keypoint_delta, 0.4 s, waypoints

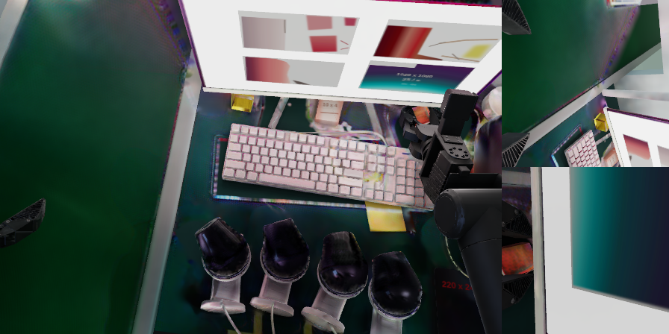R 368 819 455, 12 57 81, 99 0 -15, 45. L -348 632 230, 41 60 69, 86 -1 -51, 108. Camera 839, 0 93 37, 100 0 0

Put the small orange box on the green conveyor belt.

R501500500527501496477501502
